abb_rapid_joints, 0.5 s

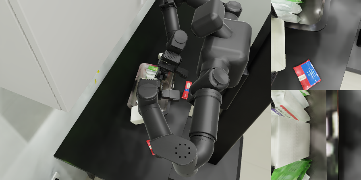R joints 84 -157 -55 -138 33 28 72, 266 7 122, 28 3 -96, -13 99 -1, 91. L joints 64 85 54 -147 -13 -20 -79, 206 238 208, -4 -12 -99, -30 95 -10, 84. Camera 59 803 1167, 23 -55 -80, -92 -39 1
T_ROB_R: MoveAbsJ [83.6,-157.2,-55.4,-138.2,32.6,27.6,71.9], vmax, fine, tool0;
T_ROB_R: g_MoveTo 91.5;
T_ROB_L: MoveAbsJ [63.9,84.9,54.1,-147.2,-12.6,-20.4,-78.7], vmax, fine, tool0;
T_ROB_L: g_MoveTo 84.3;

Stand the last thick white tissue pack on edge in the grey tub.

T_ROB_R: MoveAbsJ [72.7,-130.2,-47.0,-142.1,42.6,8.6,54.2], vmax, fine, tool0;
T_ROB_R: g_MoveTo 91.4;
T_ROB_L: MoveAbsJ [61.7,105.7,57.4,-138.1,14.8,-16.6,-78.6], vmax, fine, tool0;
T_ROB_L: g_MoveTo 62.8;
